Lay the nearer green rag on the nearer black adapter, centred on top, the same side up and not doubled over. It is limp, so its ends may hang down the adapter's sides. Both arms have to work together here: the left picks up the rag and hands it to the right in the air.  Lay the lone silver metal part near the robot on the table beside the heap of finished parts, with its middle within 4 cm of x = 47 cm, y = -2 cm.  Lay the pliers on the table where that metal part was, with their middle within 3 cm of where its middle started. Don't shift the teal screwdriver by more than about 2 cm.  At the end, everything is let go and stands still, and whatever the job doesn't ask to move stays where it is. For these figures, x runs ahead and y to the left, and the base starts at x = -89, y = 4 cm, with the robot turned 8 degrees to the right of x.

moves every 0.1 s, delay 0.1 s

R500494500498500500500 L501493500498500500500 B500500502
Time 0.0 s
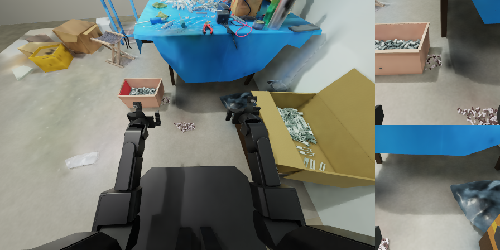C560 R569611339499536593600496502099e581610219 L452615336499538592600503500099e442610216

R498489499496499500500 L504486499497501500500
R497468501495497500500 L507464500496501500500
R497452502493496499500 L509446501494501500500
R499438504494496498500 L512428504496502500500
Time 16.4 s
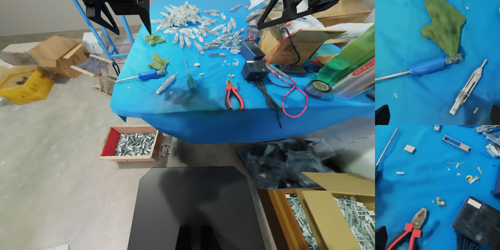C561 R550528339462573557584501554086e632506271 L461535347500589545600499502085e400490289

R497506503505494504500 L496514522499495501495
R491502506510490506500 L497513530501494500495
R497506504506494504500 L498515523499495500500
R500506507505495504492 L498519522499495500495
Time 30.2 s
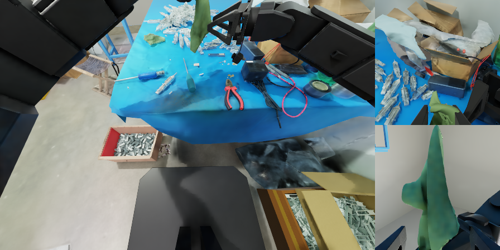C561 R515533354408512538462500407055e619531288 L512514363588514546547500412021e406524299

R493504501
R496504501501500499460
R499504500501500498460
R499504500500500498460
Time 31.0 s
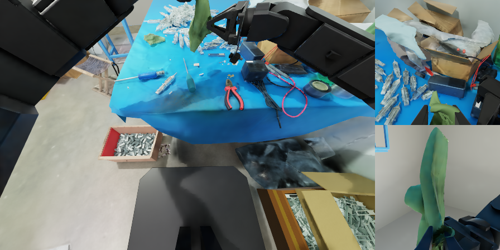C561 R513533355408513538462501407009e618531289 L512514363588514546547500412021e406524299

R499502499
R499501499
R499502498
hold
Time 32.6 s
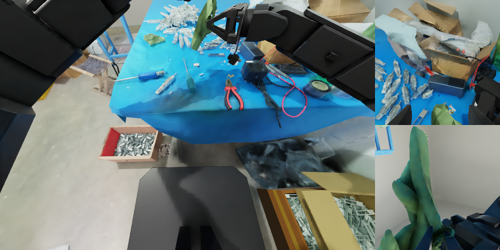C561 R514533355409510541458487410009e618533288 L507513361587514547547499412049e403523297

R518501498487508511492 L473495483497497505500
R516501497487507511492 L480504482494497508500
R515500497488507510492 L483511483492495511500
R515499497487507511492 L485518485491494513500
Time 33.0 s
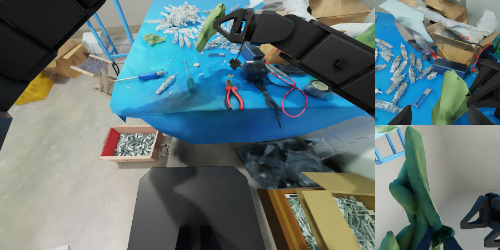C561 R520534356413505550452463420009e622536284 L497515358581527551554495416049e396521292

R516500496487507511492 L487523483490495514500e492494493
R516500496487507510492 L487526483490494515500e494495494
R516500496487507510492 L487524484490494513500
R515498497488507511492 L486525484490494514500
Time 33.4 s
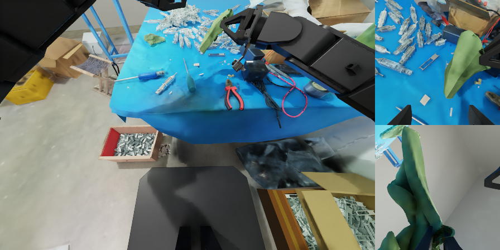C561 R525534356418502558452441435009e624538280 L492524353569549552564492423049e394518290

R515499497488507511492 L484525486489494514500
R515500497488507510492 L485523485490494514500
R516499497488507510492 L484524486489494514500
R516498497487507511492 L485525485489494515500
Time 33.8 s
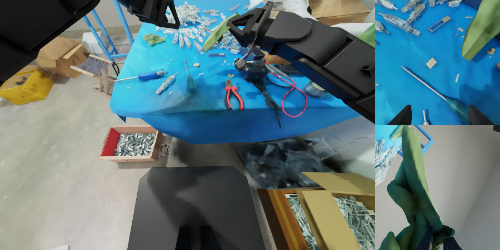C561 R531533356424502566458422453009e627540276 L487534349553570548573492432049e394515290

R515499497487507511492 L484525487490493514500
R516499497488507510492 L487525486490495514500e505491503
R516499498488507510492 L487525485489495514500
R517499498488508510492 L491525487490495513500
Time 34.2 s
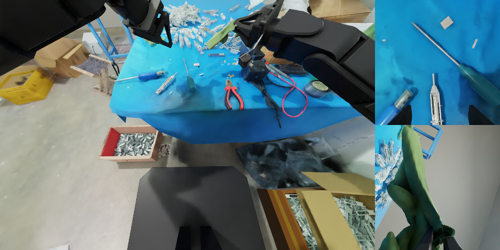C561 R536533356431504572468409474009e628541273 L479545345534585540582495442049e395512291

R516499498487508510492 L494525488492497512500
R515499498487507510492e503507491 L498527491495499507500
R516497498488507510492e503507491 L500529493498500504500e503498503
R515498499488508511492 L501531494498501502500e502502502
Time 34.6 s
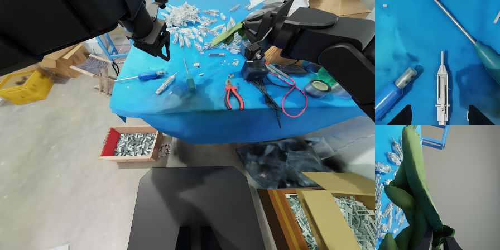C561 R542534357439509578481402497009e630542271 L477553344524589538585499447049e397511292

R513498498488507511492 L499535491497502503500
R514498498488507511492 L500524494
R516499499488508510492 L499523492497502502500
R517499500487508510492 L499514493498501501500
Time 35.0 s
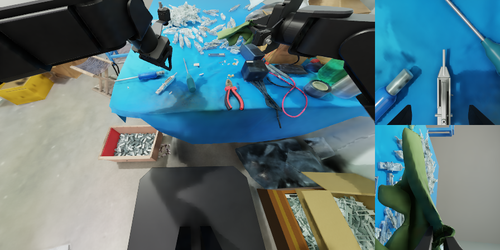C561 R546533356445515582498401517009e630544269 L477561343523591536584500446049e398513293

R518500501487508510492 L499509494
R520500502488509510492 L499508494
R522502503487509510492 L499508494
R522502503486509510492 L499508494
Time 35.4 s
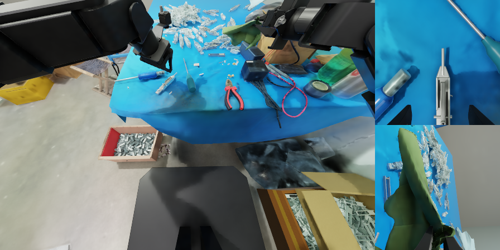C561 R550533355449523583516408535009e631544268 L477561343523590536584500446049e398514293

R522501503486509510492 L499508494
R522500503487509510492 L499506495
R522499503487510510492 L499503498
R522500504488510510492 L499501499e500494500
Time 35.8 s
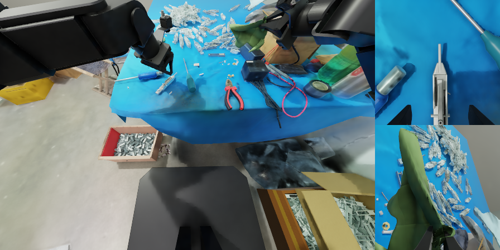C561 R556534355454533582533421551009e631544267 L478563342523591535584500445049e398514293

R520500503489508509492 Le500494500
R518507503492506502492 L498498499
R516513504497503496492 L499492502
R511521504502500489492 L499492503
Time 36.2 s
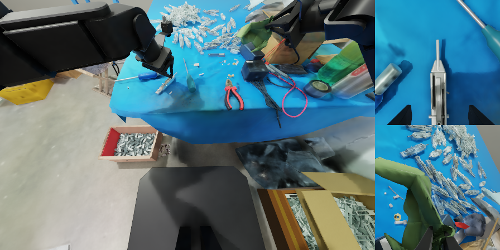C561 R560535356457538582541428556009e632544266 L478565341523591534584500445049e398514293

R508529503504498485492 L499494502
R503534500504495484492 L499497501
R503533499505495483492
R505530496505495483492
